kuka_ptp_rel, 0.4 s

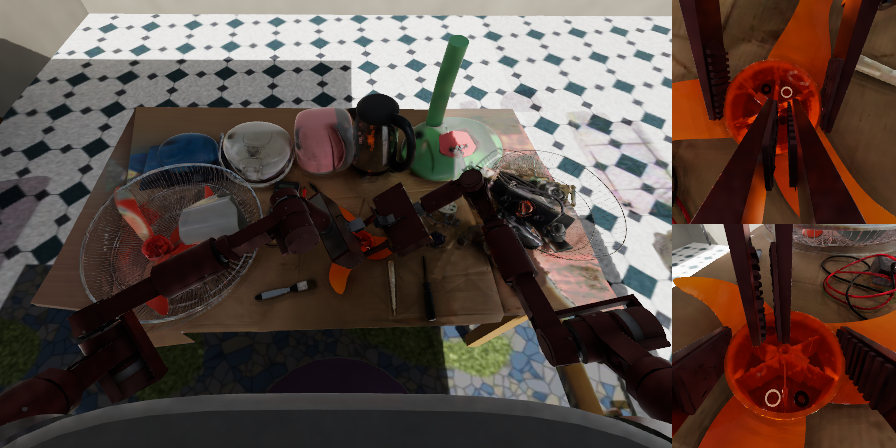R joints 139 -82 -109 -44 77 96 -100, 494 -58 39, -26 82 -51, 96 29 -1, 67. L joints 45 91 -27 -84 -36 72 1, 482 -48 54, 19 -46 -86, -92 -40 1, 5. Base. Head 0 58. Camera 103 1 754, 53 0 -85, 0 -100 0

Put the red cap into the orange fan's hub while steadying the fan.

R: GRIP(61.1)
L: PTP_REL {A1 0.36, A2 -0.02, A3 0.41, A4 0.91, A5 0.26, A6 -0.83, A7 0.58}
L: GRIP(20.3)
